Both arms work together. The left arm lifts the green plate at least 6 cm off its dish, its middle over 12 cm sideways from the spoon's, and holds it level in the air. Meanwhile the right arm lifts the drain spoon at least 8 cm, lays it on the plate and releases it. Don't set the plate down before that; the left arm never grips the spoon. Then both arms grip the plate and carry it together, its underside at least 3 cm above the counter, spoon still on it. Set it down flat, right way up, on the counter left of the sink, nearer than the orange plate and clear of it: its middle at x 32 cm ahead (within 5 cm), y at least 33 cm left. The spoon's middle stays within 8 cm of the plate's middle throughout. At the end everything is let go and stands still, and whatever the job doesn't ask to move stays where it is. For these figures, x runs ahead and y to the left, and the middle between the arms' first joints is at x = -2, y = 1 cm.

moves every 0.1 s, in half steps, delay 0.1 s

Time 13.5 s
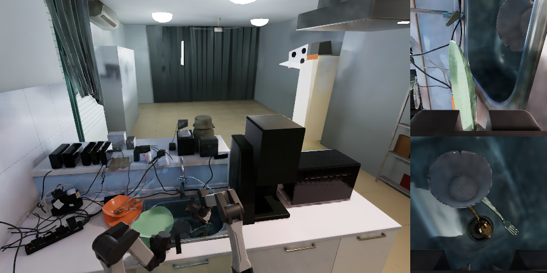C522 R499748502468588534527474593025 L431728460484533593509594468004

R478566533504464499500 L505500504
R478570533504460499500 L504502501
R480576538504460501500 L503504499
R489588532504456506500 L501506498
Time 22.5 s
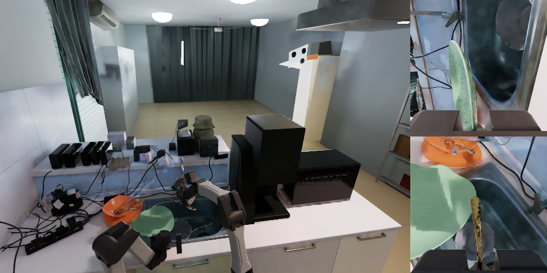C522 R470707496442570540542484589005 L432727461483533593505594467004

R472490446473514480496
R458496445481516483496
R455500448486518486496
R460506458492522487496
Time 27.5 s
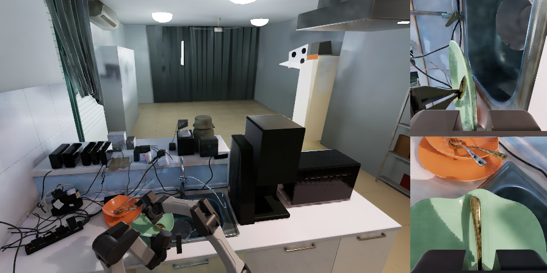C522 R430725481460574554562479575005 L432727461483533593505594467004

R496498499
R497498497
R499500496
R500500494
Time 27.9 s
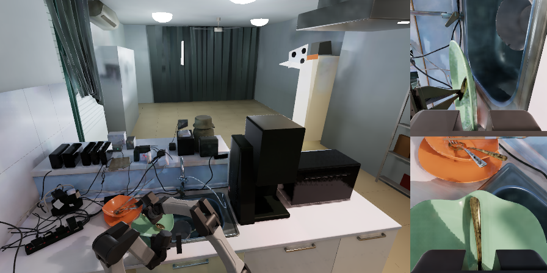C522 R430725481459573555563479575005 L432727461483533593505594467004

R502498494500498500526
R499494496499498502526
R499474496502498505523
R499458496504498508500
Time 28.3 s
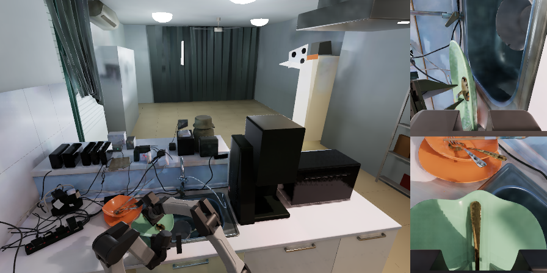C522 R430724481459572555563479575030 L432727461483533593505594467004

R501434496507498511500
R501416496507498515500
R508418494504500518516
R515428493497502520516
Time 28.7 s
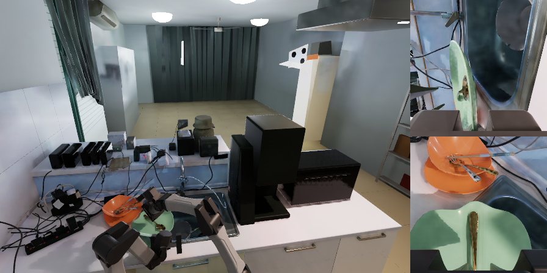C522 R430711481453565559565480574038 L432727461483533593505594467004

R527460488483506524508
R537490490472508526500
R549512492462512529500
R550518490456514533500
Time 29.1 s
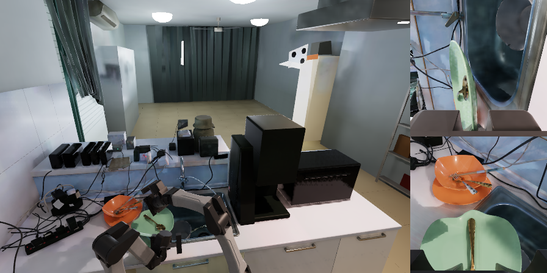C522 R435703479447562557568491573046 L432727461483533593505594467004

R543514486453512537500
R536506481454512539500
R533498480456512542500
R533498478454512541500
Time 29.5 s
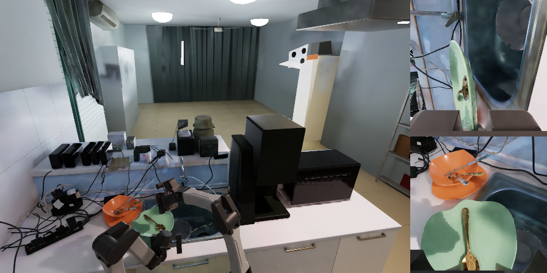C522 R446704479441564549574519565046 L432727461483533593505594467004

R535498478454510541500
R534500480454510541500
R537500479454510541500
R535500478453510543500
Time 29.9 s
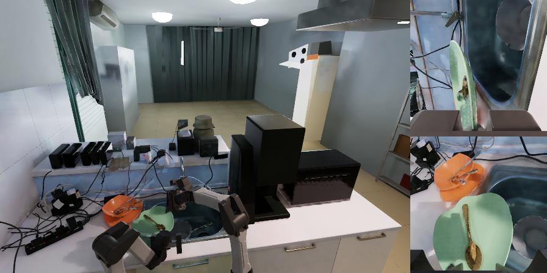C522 R454704478433561543573542554046 L432727461483533593505594467004

R535496478453510543500
R534494480453510543500
R529498483454510541500
R525506483454510541500
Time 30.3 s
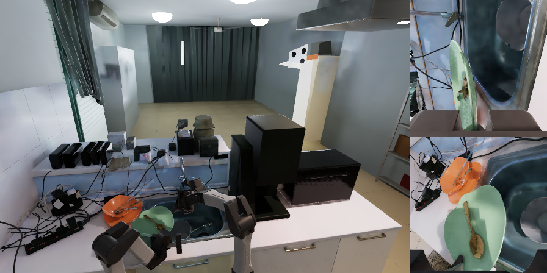C522 R462704476425556537567564538046 L432727461483533593505594467004

R512530485454510541500
R502550488453510543500
R492558493459508539500
R487554502465506534500
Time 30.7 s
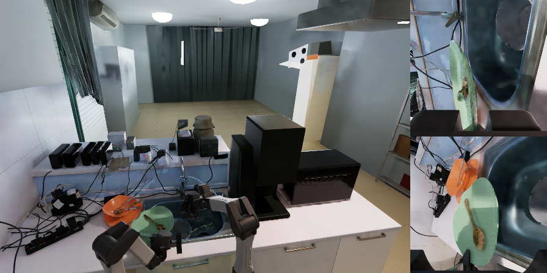C522 R467710473418547532553583516046 L432727461483533593505594467004

R482550509471506528500
R486546510476504521500
R488544509479504516500
R488540509481502512500
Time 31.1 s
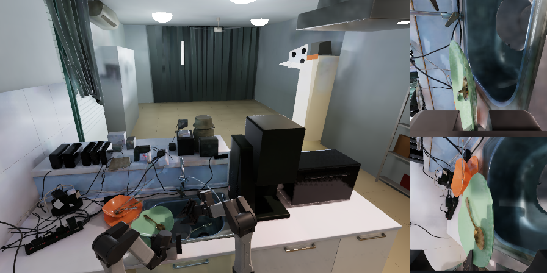C522 R465714473414540530544589508046 L432727461483533593505594467004

R491544507482502509500
R492548506481502506500
R494552504482502504500
R497548503482502502500
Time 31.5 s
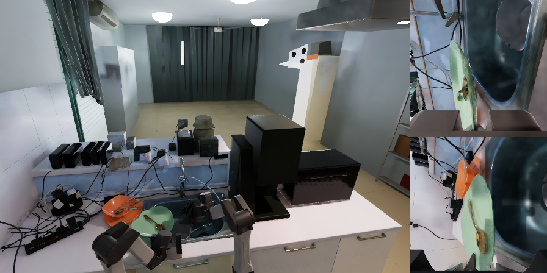C522 R463716474412536530539592505046 L432727461483533593505594467004

R496548501483500500500
R493546502485500499500
R494546500485500499500
R494544498485500499500
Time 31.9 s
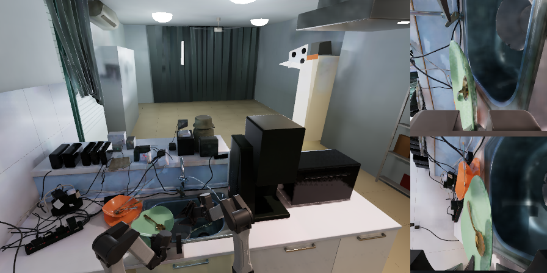C522 R463717475411535531538592505046 L432727461483533593505594467004

R499542497484500497500
R499542497484500497500
R499542497484500497500
R499542497484500497500
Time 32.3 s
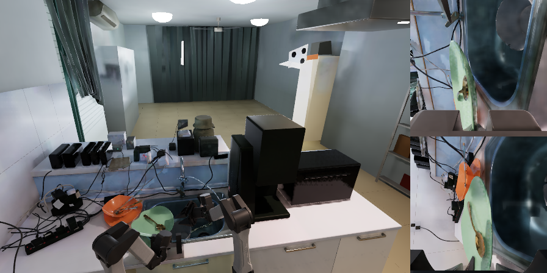C522 R463717475411534531537593504046 L432727461483533593505594467004

R499538497486500497500
R501522496490500499500
R501506496
R501500498
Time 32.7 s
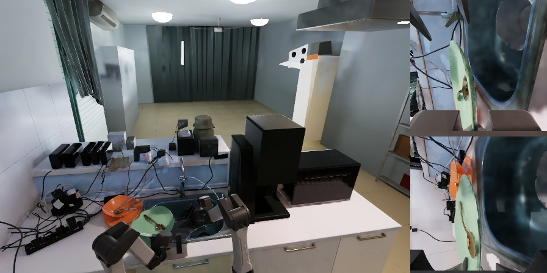C522 R463722475412537529539592499046 L432727461483533593505594467004

hold
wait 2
R496504501
R490506503
R478514507502500501500
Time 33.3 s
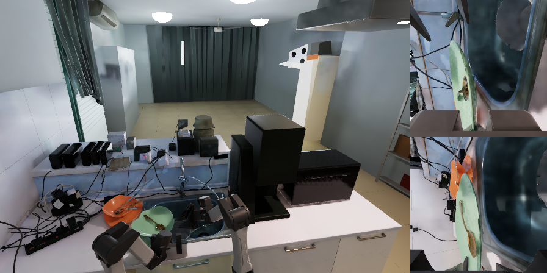C522 R463723475412537529538592498046 L432727461483533593505594467004

R466518513
R451516519506500502500
R441508528509502503500
R444492540513504505500
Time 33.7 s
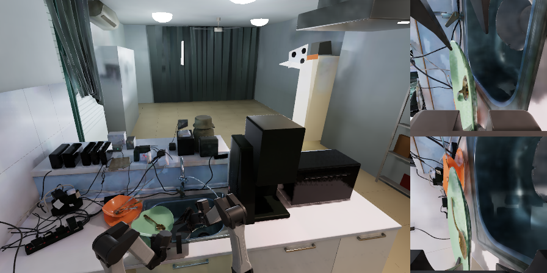C522 R458730473411540524539592494046 L432727461483533593505594467004

R448484545515506505500
R462480542516508503500
R472480537514508503500
R481482531512508502500
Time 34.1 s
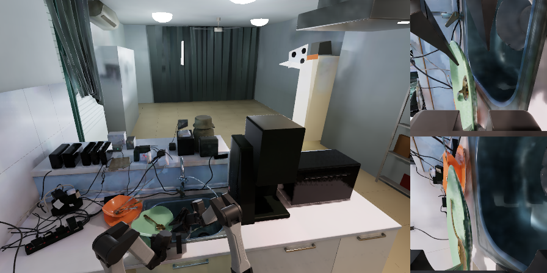C522 R453730475411538524538592496046 L432727461483533593505594467004

R486482529512508502500
R486482529512508502500
R486482527510506501500
R487484525510506501500
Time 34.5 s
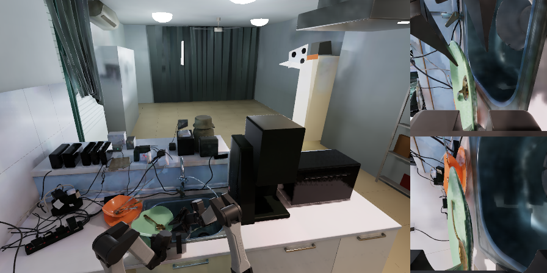C522 R453730475411538525538592496046 L432727461483533593505594467004

R488484521510506501500
R493490514506504500460
R497496508503502499460
R499498504500500500468
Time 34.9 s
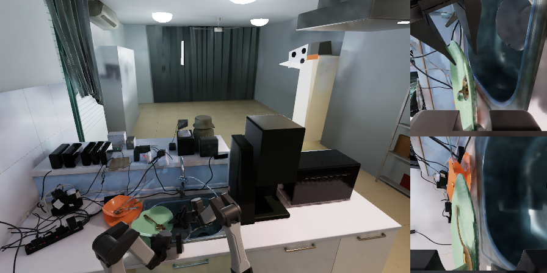C522 R451728478411536529537593500011 L432727461483533593505594467004

R500502500500500500489
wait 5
R491500495500496500497 L493502495498496499497
R479500493500492500497 L485502488498492499497
R453500483500480500497 L467502474498482499497
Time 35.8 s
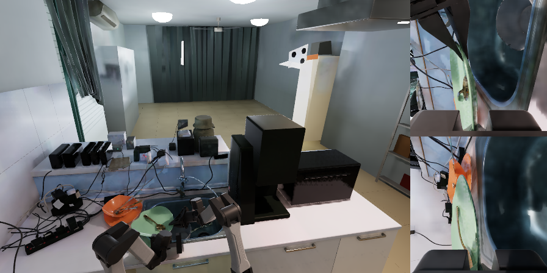C522 R450728478411536529538593500003 L431727460482533592505594467004

R431496474500470500497 L450500461500472500497
R417494464500464500497 L439502451501466498497
R413496457499460497497 L434504447499464497497
R439500464497468497497 L451508459499472496497
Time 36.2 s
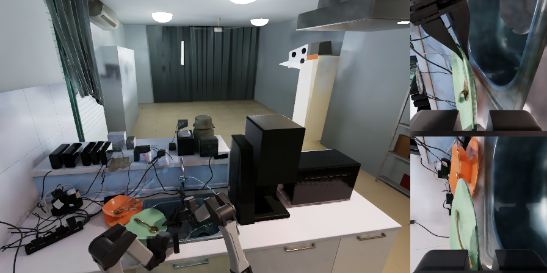C522 R438728476408535516536593507003 L423726454467532589508595469005

R439502462497468497497 L451510459498472495497
R438506459495466496497 L447514458498472495497
R447506462494470498497 L454514463497476497497
R441508458496470499497 L448516461497474497497
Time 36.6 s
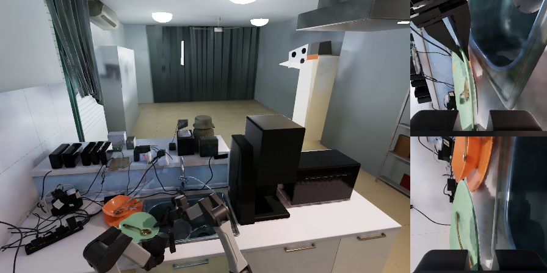C522 R428728474407535505535593512003 L417726450457532585513595471005

R437510455495468496497 L444518459496472499497
R450508461494472498497 L453516464496476499497
R444508459495470496497 L449516463498474499497
R451510459495470496497 L451516464498474499497
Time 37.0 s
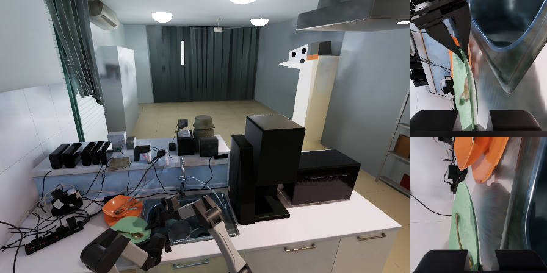C522 R418729471407535494534593516003 L410727445447532579517595473005

R453510460495470496497 L452516466498476499497
R457510459495474496497 L455516465496478499497
R469510462493478495497 L460516469496482499497
R474508465493478495497 L465514473496484501497
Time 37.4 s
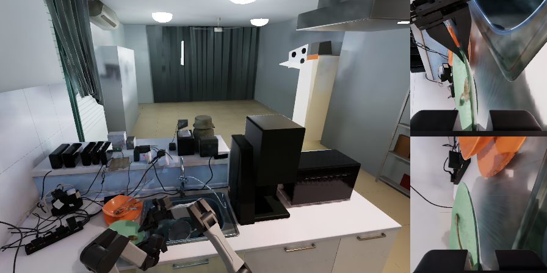C522 R409730468408535484532593520003 L404729442439532573521595475005

R480506467493480495497 L469512474496486501497
R485506469492482497497 L474510476496486501497
R491506471492484497497 L478510478496488501497
R493504472494486498497 L478510479495490502497
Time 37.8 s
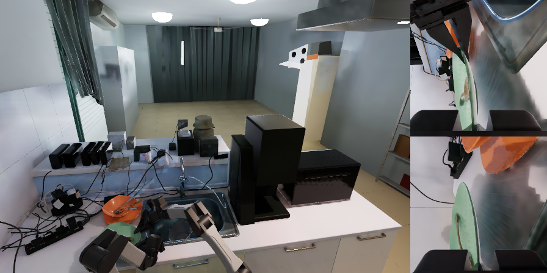C522 R404731466409536478531592522003 L401730440435533569523594476005

R490502473494486498497 L478508479497490503497
R490502473494484498497 L476508479497488503497
R490502473494484498497 L476508479497488503497
R498502476494488498497 L481508483497490503497
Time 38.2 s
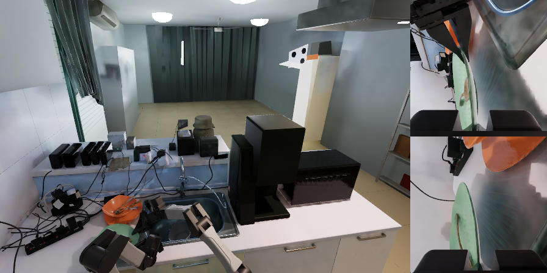C522 R402732465410536476531592523003 L399730439434533567524594477005

R505502479494490498497 L486508485497494503497
R507502479494490498497 L488508485497494503497
R507502479494490498497 L488508485497494503497
R507502479494490498497 L488508485497494503497
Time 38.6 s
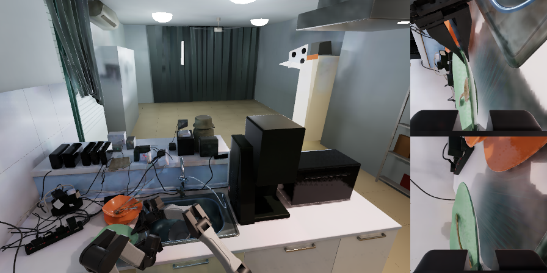C522 R401732465410536475530592523003 L399730439433533567524594477005

R507502479494492498497 L488506485497494503497
R509500482492492497497 L489504488497496503497
R509498486494494498497 L491502490497496503497
R508498488494494500497 L492500493
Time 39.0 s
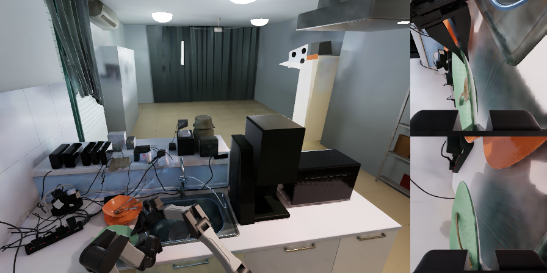C522 R401732464411537474531592524003 L399731438433533566524594477005

R505496491496496501497 L493498495
R505496493 L495498496
R504496495 L497498497
R503498497
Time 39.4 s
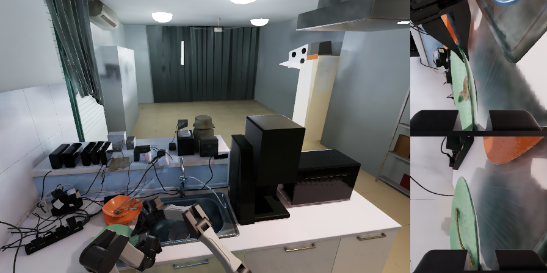C522 R401732463411536471531592523003 L398731437432533565524594477005

hold
hold
hold
R500506500 L499508502
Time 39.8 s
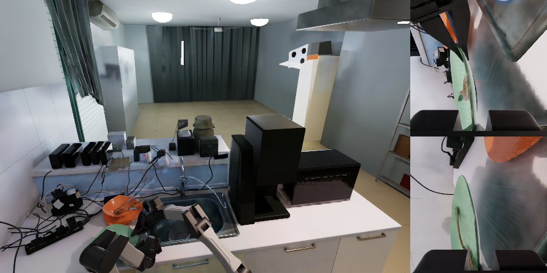C522 R402732462412536470530593522003 L398731437431533565524594477005

R499514502 L499514502
R499530502503502499497 L499532502503502499497
R497544503 L501546503506504496497
R496556505504504499497 L503556503504506495497
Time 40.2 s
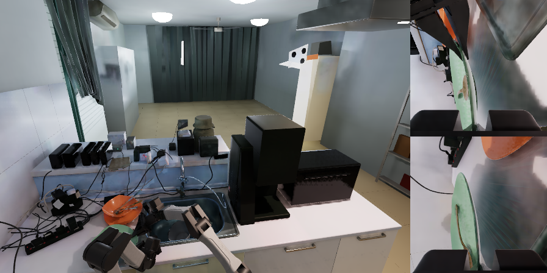C522 R402734462412537470531592522003 L397733436430533564523595477004

R493560508506506500497 L504556506504508495497
R490546511508506503497 L505544510506508494497
R486532516511506506497 L506532513506508494497
R484516520510506508497 L509516516506508494497
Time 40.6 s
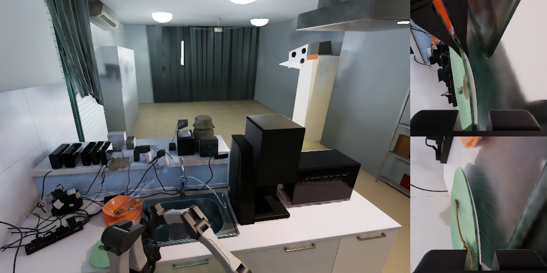C522 R404743460414539468534592520003 L396742435430533563523594476005

R484508520510508508497 L509508516506508494497
R485506518511508506497 L510504514505508493497
R487506519509508505497 L512504515505508493497
R487506519509506505497 L512504515505508493497
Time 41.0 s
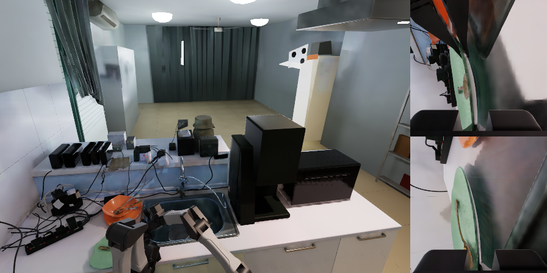C522 R403744460413539468534592520003 L396743435430532563523595477005

R487506519509506505497 L512504515505508493497
R487504519509506505497 L512504513505508493497
R488504517509506505497 L512502513504508495497
R488504515509506505514 L512502513502508494514
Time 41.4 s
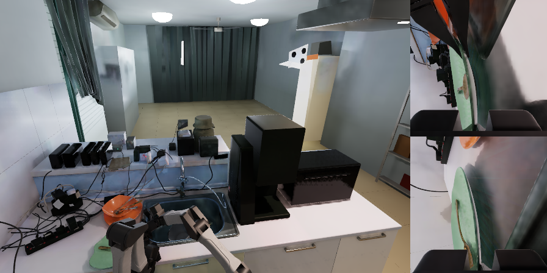C522 R403744460413538469533592521003 L396743435430532564523595478005

R490502516508506503513 L509500510501506496513
R497500516506506500521 L510498508501506496521
R506504513503504497506 L511498500498504499505
R522504521501504496510 L522498493496510501509
